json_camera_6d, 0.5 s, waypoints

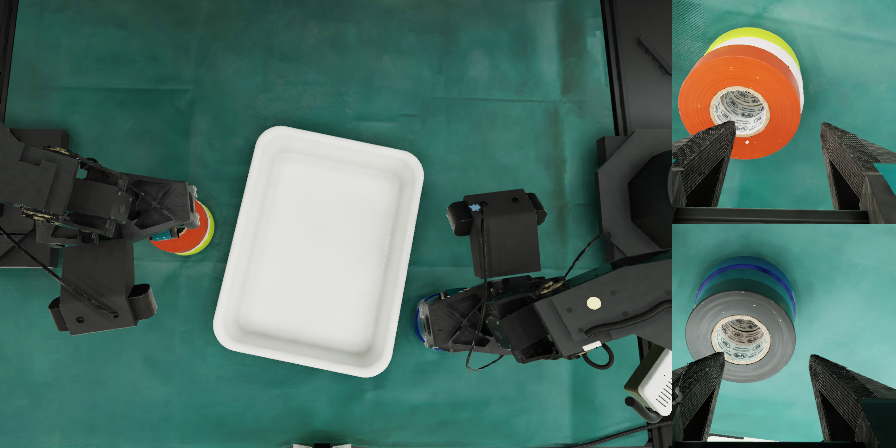R 160 106 577, -6 17 98, 99 -12 8, 45. L -223 1 588, -2 16 99, -99 14 -4, 45. Camera 676, 3 -16 -99
{"right": {"position": [0.160, 0.106, 0.577], "rotation": [-0.132, -0.979, 0.157, 0.989, -0.121, 0.080], "gripper": 0.045}, "left": {"position": [-0.223, 0.001, 0.588], "rotation": [0.145, 0.977, -0.156, -0.989, 0.140, -0.040], "gripper": 0.045}}

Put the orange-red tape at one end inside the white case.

{"right": {"position": [0.164, 0.108, 0.588], "rotation": [-0.141, -0.980, 0.140, 0.990, -0.136, 0.044], "gripper": 0.046}, "left": {"position": [-0.225, 0.000, 0.594], "rotation": [0.157, 0.976, -0.152, -0.987, 0.150, -0.062], "gripper": 0.046}}
